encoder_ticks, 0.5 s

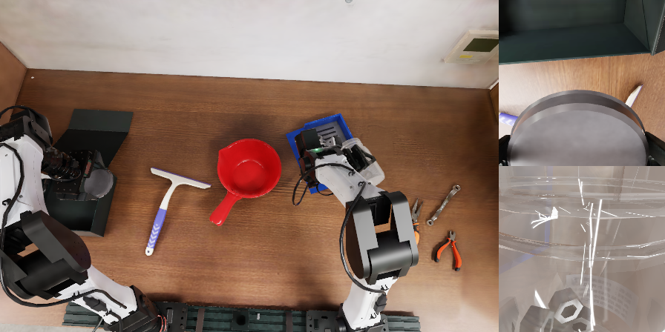R joints 15 116 74 -44 62 -14, 399 -297 103, 27 -85 -46, 30 -38 87, 80. L joints 31 109 95 -81 12 -55, 306 393 150, 3 -22 -97, 100 -6 5, 76. Camera 59 0 901, 38 1 -92, 5 -100 1
2218,3372,2894,1542,2755,1889,80,2396,3288,3127,1128,2187,1422,76

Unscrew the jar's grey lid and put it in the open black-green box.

2216,3441,2993,1426,2793,1858,38,2467,3321,3144,1184,2081,1454,35
